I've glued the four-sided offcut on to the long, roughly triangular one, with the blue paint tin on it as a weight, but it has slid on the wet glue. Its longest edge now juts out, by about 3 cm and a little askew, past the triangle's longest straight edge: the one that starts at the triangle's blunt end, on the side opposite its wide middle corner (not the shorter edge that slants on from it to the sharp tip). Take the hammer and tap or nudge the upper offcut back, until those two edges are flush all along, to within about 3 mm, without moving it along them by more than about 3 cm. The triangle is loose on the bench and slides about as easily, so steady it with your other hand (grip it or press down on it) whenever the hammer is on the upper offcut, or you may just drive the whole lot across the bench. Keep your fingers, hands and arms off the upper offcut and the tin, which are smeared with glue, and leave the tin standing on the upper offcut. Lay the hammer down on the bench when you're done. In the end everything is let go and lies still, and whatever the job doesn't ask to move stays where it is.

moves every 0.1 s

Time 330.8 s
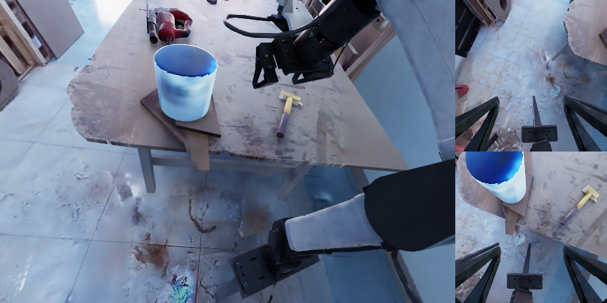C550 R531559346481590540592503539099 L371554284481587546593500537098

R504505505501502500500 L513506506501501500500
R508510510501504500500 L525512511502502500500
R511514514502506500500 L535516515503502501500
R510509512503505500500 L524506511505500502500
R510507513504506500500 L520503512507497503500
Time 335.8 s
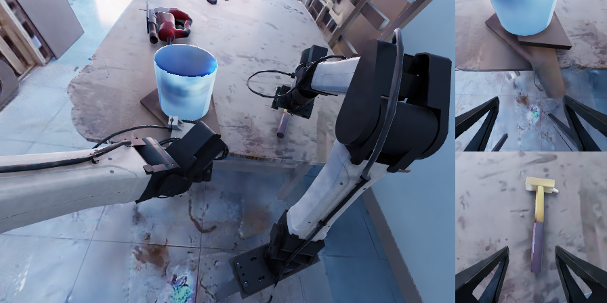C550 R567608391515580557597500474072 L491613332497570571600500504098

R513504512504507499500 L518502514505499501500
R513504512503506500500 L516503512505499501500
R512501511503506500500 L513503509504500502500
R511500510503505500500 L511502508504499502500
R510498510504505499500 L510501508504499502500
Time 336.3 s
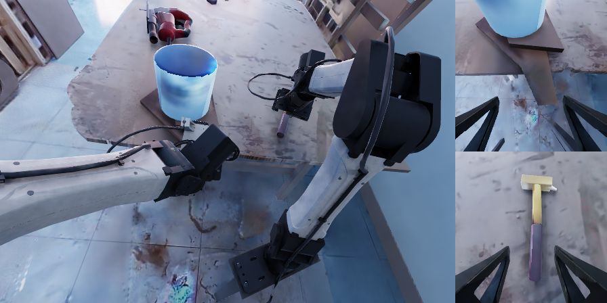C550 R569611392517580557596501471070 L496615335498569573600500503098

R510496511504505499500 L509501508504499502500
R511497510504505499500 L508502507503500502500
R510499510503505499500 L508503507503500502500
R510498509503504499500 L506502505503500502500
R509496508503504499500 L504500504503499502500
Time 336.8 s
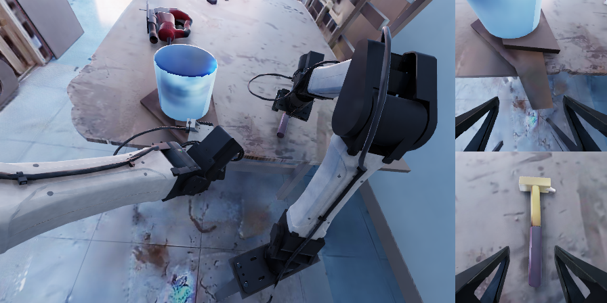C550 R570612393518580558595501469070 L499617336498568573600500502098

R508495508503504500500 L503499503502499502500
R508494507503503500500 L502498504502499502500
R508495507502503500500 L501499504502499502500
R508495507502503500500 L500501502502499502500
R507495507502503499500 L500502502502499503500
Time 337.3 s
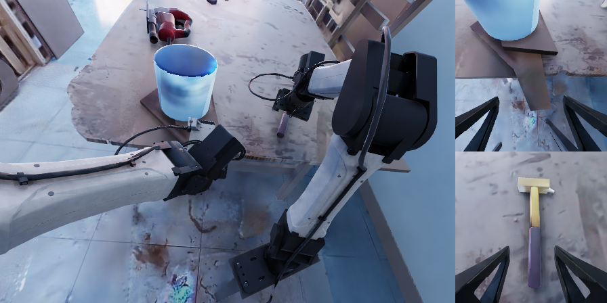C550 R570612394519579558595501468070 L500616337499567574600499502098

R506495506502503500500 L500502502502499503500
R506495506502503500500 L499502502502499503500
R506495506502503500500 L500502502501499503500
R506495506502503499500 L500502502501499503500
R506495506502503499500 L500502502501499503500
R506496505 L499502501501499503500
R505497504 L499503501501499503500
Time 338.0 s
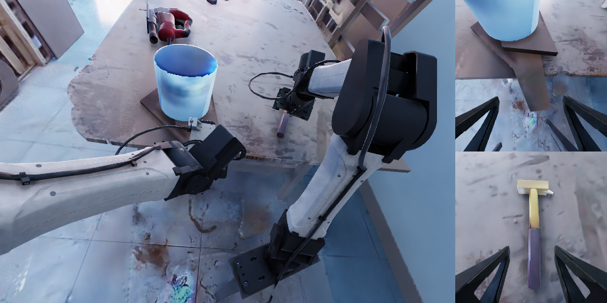C550 R571611394519579558595501467070 L500616337499567574600499503098

R504498504 L499502501
R504498504
R504498503
R503497503
R503497503
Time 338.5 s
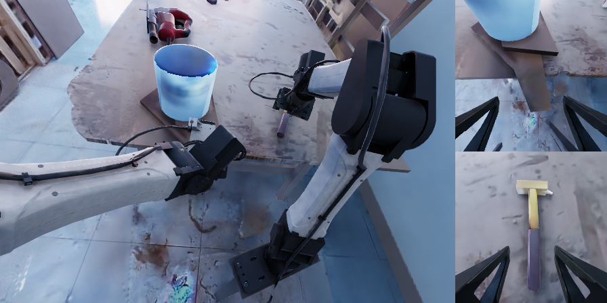C550 R571612394520579558594500467070 L500616337498567574600500503098

R503497503
R503497503
R503497503
R503497504
R503497503
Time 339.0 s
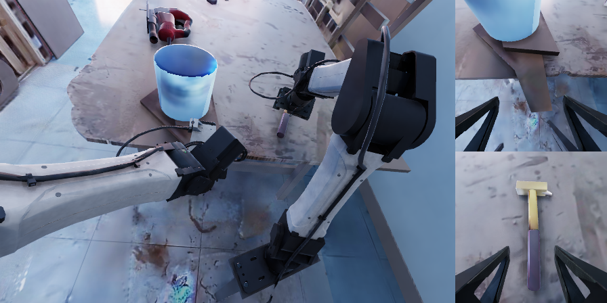C550 R571611395520579558594500466070 L500616337497566575600502503098

R502498503
R502499501
R502500501
hold
R503507504 L501507503
R505515507 L503513507
R506521510 L504519511
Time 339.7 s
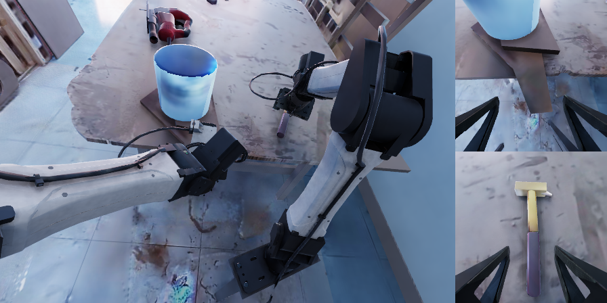C550 R572614396521579558594500466070 L500619338496567574600503503098

R506524510 L504521513
R504514508 L503512510
R503511508 L502507511502499497500
R503510508 L502503512502499497500
R503512508 L502504513502499496500
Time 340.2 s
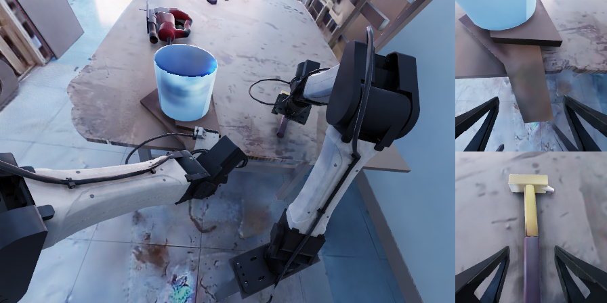C550 R574620399522579558594500465070 L502625340496567574600504502098

R502510505 L499504511502499497500
R502507505 L497504510
R502505506 L497503510
R502507506 L498504510
R501509506 L498505510
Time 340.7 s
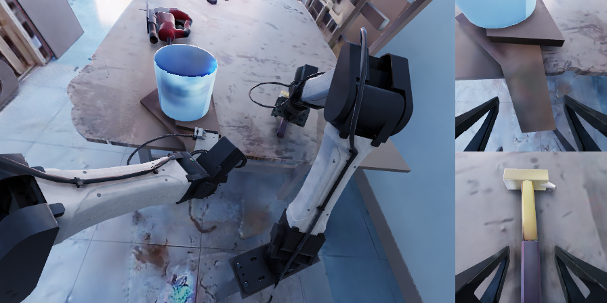C550 R575624400522579558593500464070 L502627341496567575600503503098

R501509505 L498504510
R500507505 L498502509
R500503504 L498500508
R499501504 L499499507
R499500503 L499499507
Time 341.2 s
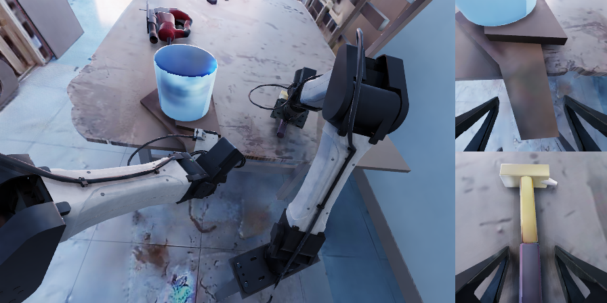C550 R576626401522578558593501464070 L502629342495566575600504503098

R499500502 L499499507
R499501501 L499499507
R499501501 L499499506
R498501501 L498499506
R498501501 L498499506
R498501501 L498499506
R498501501 L498499506
R498501501 L498499506
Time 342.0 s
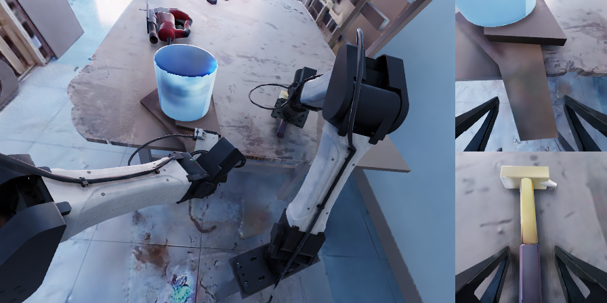C550 R576626401522578558593501464070 L502628342496566575600503503098

R499501501 L498499506
L498499506
L498499506
L498499506
L499500505
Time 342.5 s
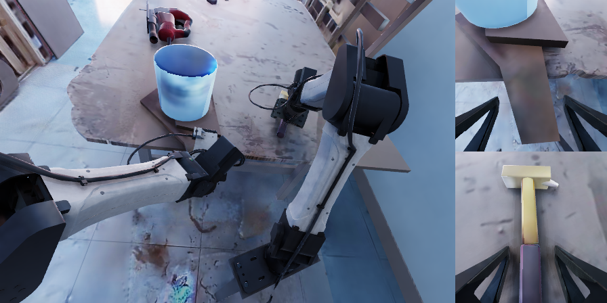C550 R576626401522578558594500465070 L502628343496566575600503503098

L500500503
hold
L503501499
L502501499
L502501499
L502501499
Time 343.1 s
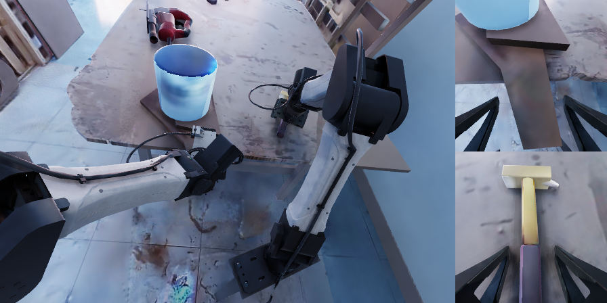C550 R576626401521578559594500465070 L501628344496566575600502504098

L502501499
L501501499
L501501499
R500500500500500500460 L501501499499500500460
R499500500500500500460 L501501499499500500460
R500500500500500500460 L501501499499500500460
R500500500500500500470 L501502498499501500460
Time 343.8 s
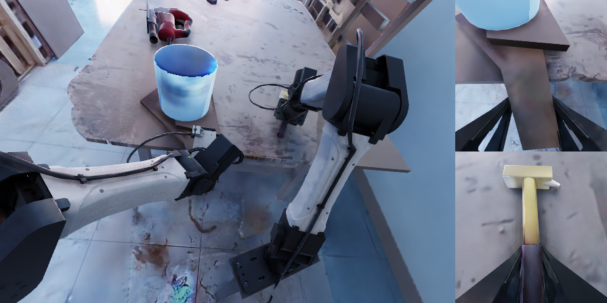C550 R575626401521578559594501466028 L501628344496565575600501505059

R500501500500501500474 L501502498499501500460
R500500500500501500474 L501502498499501500460
R500500500500501500474 L501502498
L501502498
L501502498
L501502498
L501502498
L501502498
L501502498
L501502498
L501501499
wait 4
R502486504503501499490
R503471509506501499490
R502460511509501498490
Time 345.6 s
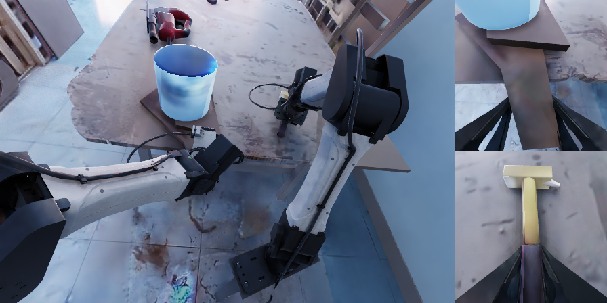C550 R575626401521579558594501465028 L501628344496565575600501505059

R500449514512501497490
R495446513513496497490
R491441512514492496490
R483441509513484496490
R477442508513477497490
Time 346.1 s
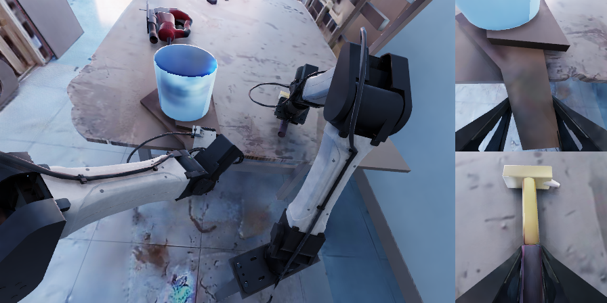C550 R575624399519581556594500467028 L501628344496565575600501505059

R469447506514473497490
R465452504513470498490
R462457501513469498490
R460458501513468498490
R458458501513468499490
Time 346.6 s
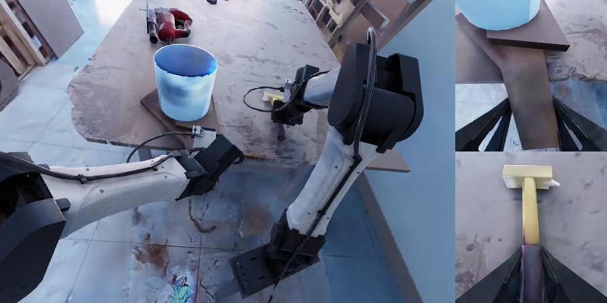C550 R564623393501583555600501496028 L501628344496565575600501505059

R457459501513467499490
R458463500513467500490
R459467499512467501490
R460471497511468501490
R459476496510469502490
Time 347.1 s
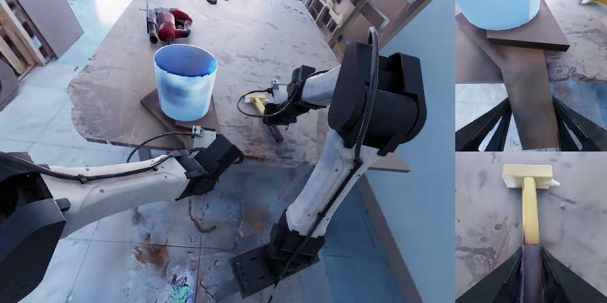C550 R555623390486584553597502523028 L501628344496565575600501505059

R458483494507473502490
R459489491505477503490
R461497490503480503490
R464506488501482503490
R471504489501486503490
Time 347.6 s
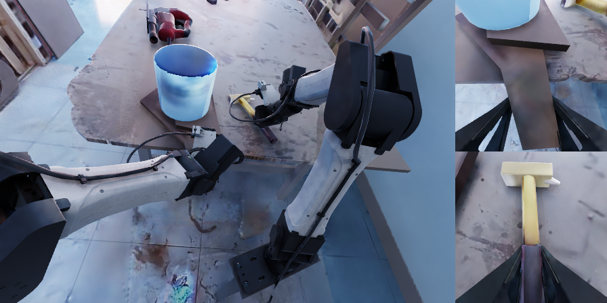C550 R545624388477584549591500542028 L501628344496565575600501505059

R478503490500488504490
R483501491500490504490
R485501491500491504490
R485500491500492504490
R485500491500492504490
R485501491500492504490
R485501491500492504490
R485501491500492504490
R485501491500492504490
R485501491500492504490
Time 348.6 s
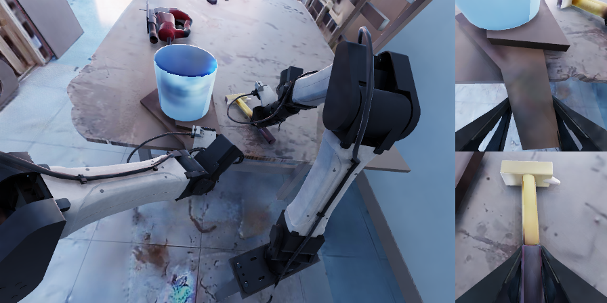C550 R543625387475583549589500545028 L501628344496565575600501505059

R486500491500492504490
R488499492499494504490
R491498494499496503490
R493497495499498502490
R495497496
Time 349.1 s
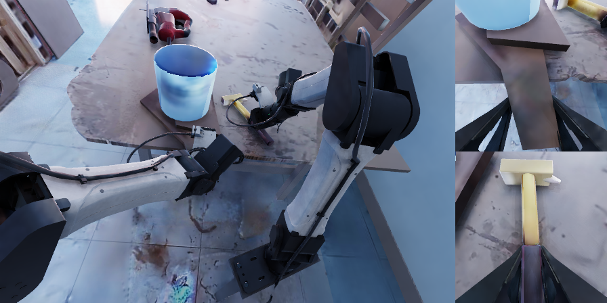C550 R541625386472583548587501549028 L501628344496565575600501505059

R495497496
R496497496
R496497496
R496497496
R496497496
R496497496
R496497496
R496497497
R497497497
R499497498
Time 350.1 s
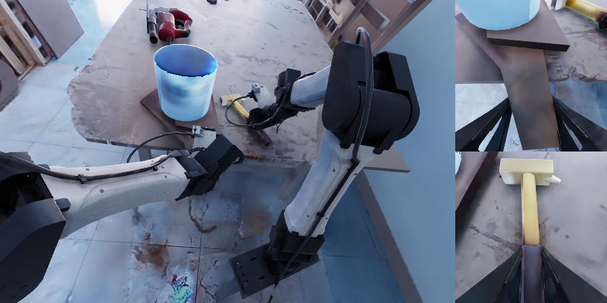C550 R540625386470583547587503550028 L501628344496566575600501505059

R500497499
R501496499
R501496499
R493498498499501500490
R484500497499502499490
R478501496
R477501496499503500490
R482499497499502501490
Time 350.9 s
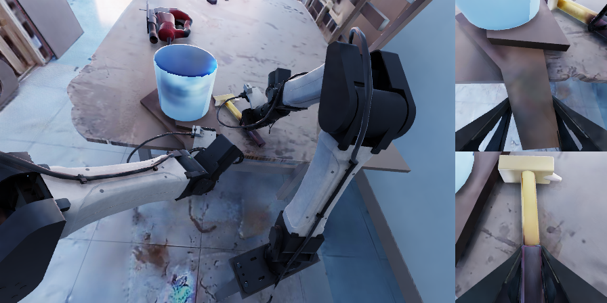C550 R534626384470584546586503550028 L501628344496566575600501505059

R479498497500497504490
R477497496500494505490
R473497494500491506490
R469496493500489507490
R465495491500487509490
R461494490500485510490
R457494489500483511490
R452493487500481512490
R448492486500479513490
R444492485500478514490
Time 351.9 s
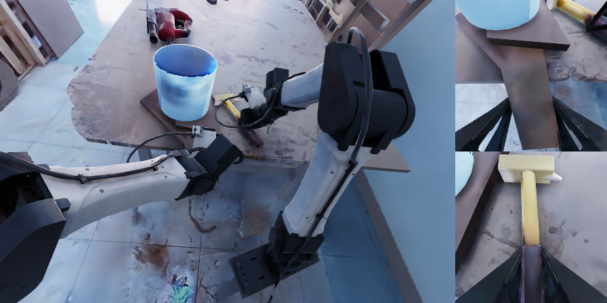C550 R533626384471584546587504549028 L501628344496566575600501505059

R442491485501477514490
R441491486501476514490
R440490487501476514490
R439490488501476514490
R439490489502476514490
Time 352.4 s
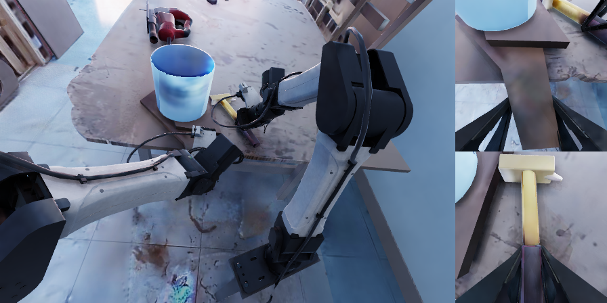C550 R529626384469584545587505549028 L501628344496566575600501505059

R439490491502476514490
R439489492502475513490
R439489493503476513490
R438489494503475513490
R435488495503475513490
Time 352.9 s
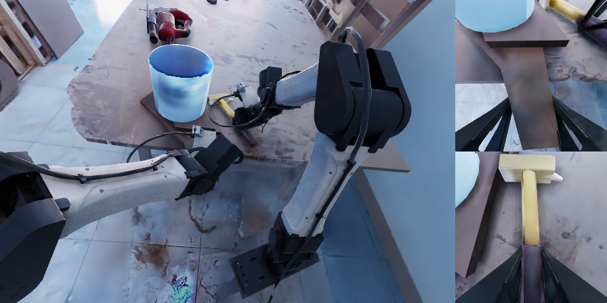C550 R528626384468584545587506550028 L501628344496566575600501505059

R432488495503475514490
R433488495503475514490
R434489495504475514490
R435489495504474515490
R436489494504474515490
R436488494504474515490
R436489494504474515490
R436489494504474515490
R436489494504474515490
R455487499504479511490
R475486503504484507490
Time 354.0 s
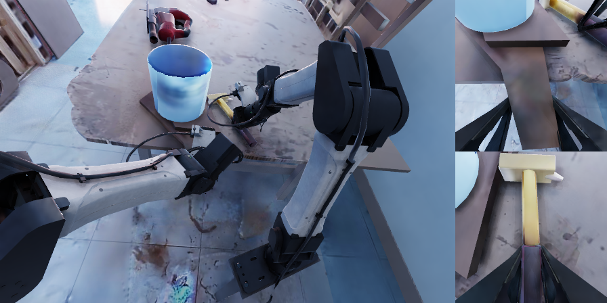C550 R527626384469584544587506549028 L501628344495566575600501505059

R492485508505488504490
R510485512505492500490
R523485508505495499490
R535485506505499497490
R540487492506497497490
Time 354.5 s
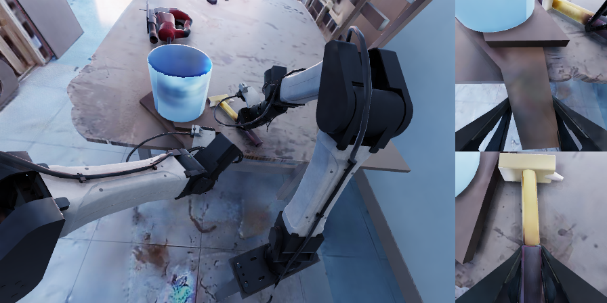C550 R531625382466585541583506555028 L501628344495566575600501505059

R545488479506495497490
R545488467506493497490
R541489464506491497490
R529490467506491498490
R520492471505492499490
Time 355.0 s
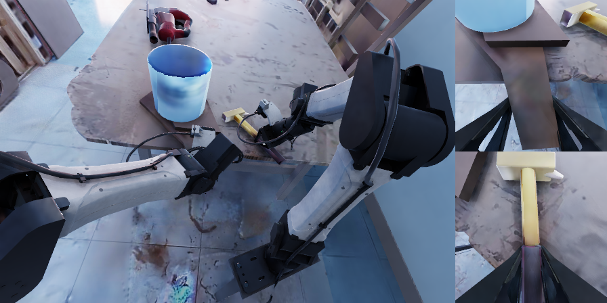C550 R545626367466586538580505560028 L501628344495566575600501505059

R510494477504494499490
R505496480503496499490
R503498480
R503501478501501500490
R505500486
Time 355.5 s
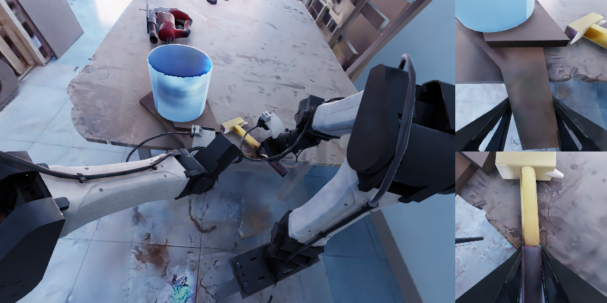C550 R546626355463586536576505565028 L501628344495566575600501505059

R506499496
R508498502
R508498503
R508498503
R508498503
R508498503
R507498503
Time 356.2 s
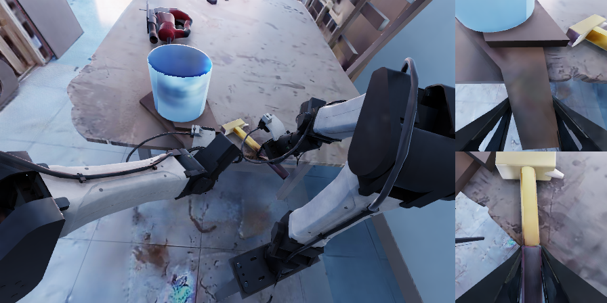C550 R546626353463586536576505565028 L501628344495566575600501505059

R505498503
R504498504
R503498504
R503498504
R503498504
R503498504
R503498504
R503498504
R503498504
R503498504
R503498504
R503498504
R503498503
R502498503
R501498503
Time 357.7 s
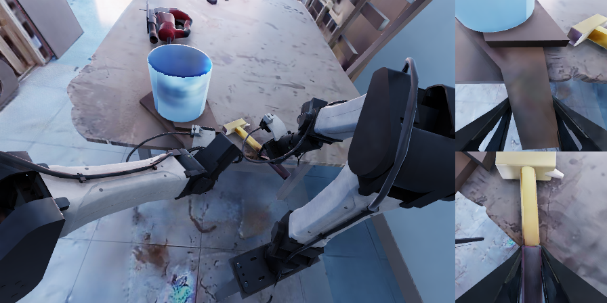C550 R547626353464586537577505564028 L501628344495566575600501505059

R501498503
R501498503
R495498502
R489498502
R484498501501498500490
R479498498501496502490
R476498495501493505490
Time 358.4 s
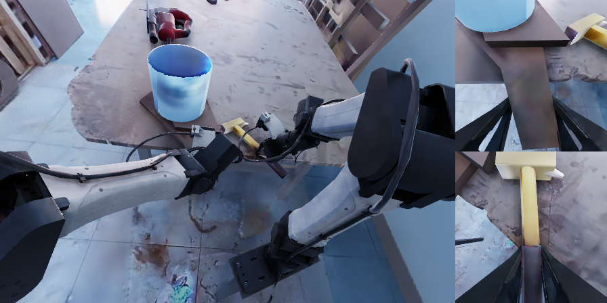C550 R545626354465586537577504563028 L501628344495566575600501505059

R475497492501492507490
R474497491501491508490
R472496490501490509490
R472496489501490509490
R470495487501490509490
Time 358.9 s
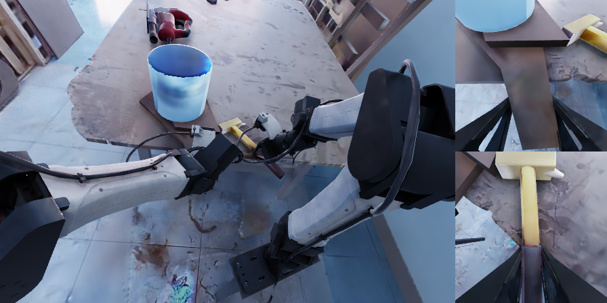C550 R543626353464586536577505564028 L501628344495566575600501505059

R467495485501489509490
R465495484501489509490
R464495483502487509490
R462495482502486510490
R464495485502486510490
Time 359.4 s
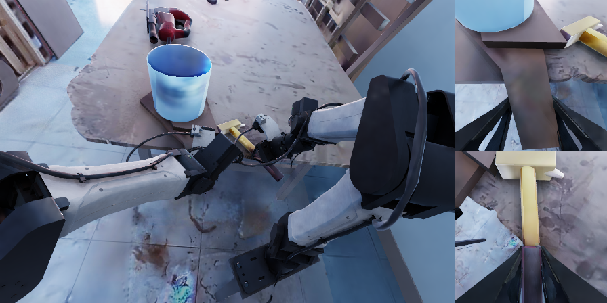C550 R541626351465586537578505562028 L501628344495566575600501505059

R466495487502486509490
R468495489502486509490
R469495490502486509490
R469495490502486509490
R469495490502486509490
R469495490502486509490
R469495490502486509490
R466495487502485509490
R463495484502485510490
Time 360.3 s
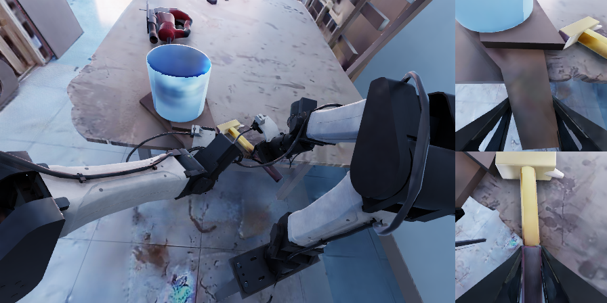C550 R541626350465586537579505562028 L501628344495566575600501505059

R461495482502485510490
R459494480502485510490
R459494481502485510490
R460494482502485510490
R461494484503485510490
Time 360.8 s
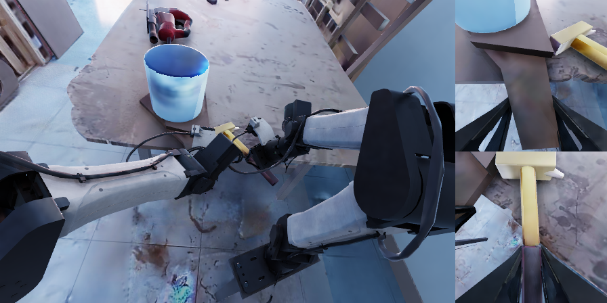C550 R536626347464586536577506563028 L501628344495566575600501505059

R462493485503486510490
R463493485503486510490
R463493486503486509490
R465493488503486509490
R466493489503485510490
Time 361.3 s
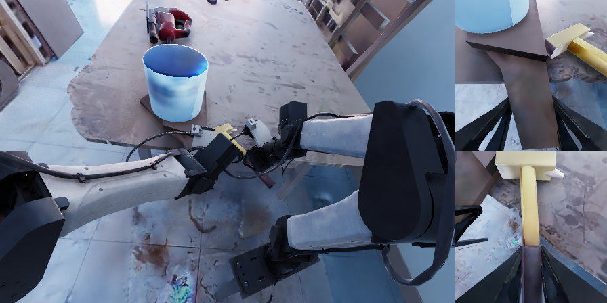C550 R534626345466586537579505562028 L501628344495566575600501505059

R467494490503484510490
R467494490503483510490
R467494490503483511490
R467494490503483510490
R467494490503483510490
R467494490503483510490
R484493501503488507490
R500492511503493503490
R508490525503498501490
R513488538504504499490
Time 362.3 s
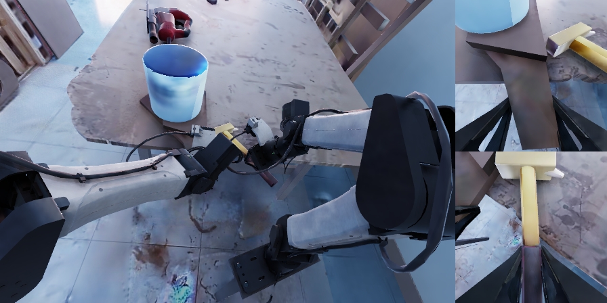C550 R536625347465587535579507561028 L501628344495566575600501505059

R509487553505511499490
R504485561507516500490
R498484569508520501490
R495483572509522501490
R493485573510522501490
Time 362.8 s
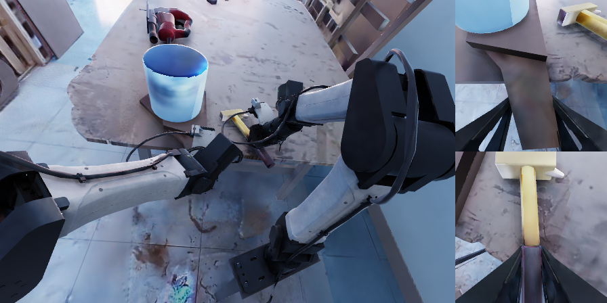C550 R539624366476588540590505542028 L501628344495566575600501505059

R494487572510522501490
R496492561510517500490
R497495551509512500490
R497500541508507499490
R496504537507505499490
